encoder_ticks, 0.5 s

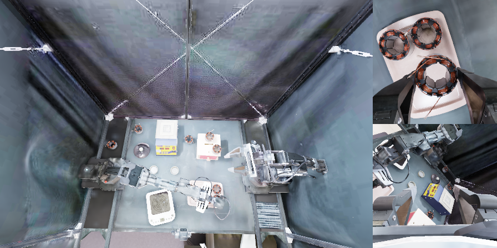R joints -3 -52 30 1 48 129, -3 -191 403, 1 89 -46, 64 34 69, 65. L joints -12 41 -32 -1 59 6, -137 -130 88, -9 -36 -93, -95 32 -4, 57. Camera -178 5 1151, 44 0 -90, 2 -100 1
2016,1453,2387,2064,2598,3515,65,1906,2518,1679,2039,2720,2114,57

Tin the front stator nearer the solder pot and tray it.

2027,1453,2387,2053,2598,3527,65,1909,2513,1692,2041,2708,2036,44
